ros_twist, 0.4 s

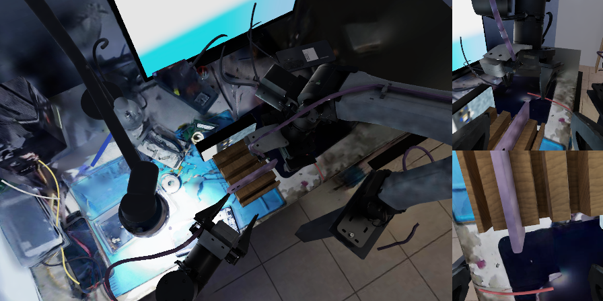R 250 -252 106, 6 18 -98, 90 -45 -3, 89. L 225 -73 184, 8 -100 -1, -100 -8 1, 61. Camera 184 12 762, 23 -26 -94, -75 -66 0

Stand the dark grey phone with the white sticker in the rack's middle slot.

right_twist: {linear: {x: 0.042, y: -0.130, z: -0.002}, angular: {x: -0.03, y: 0.01, z: -0.06}}
right_gripper: {position: 0.090}
left_twist: {linear: {x: 0.006, y: -0.065, z: 0.000}, angular: {x: -0.01, y: 0.00, z: 0.00}}
left_gripper: {position: 0.060}
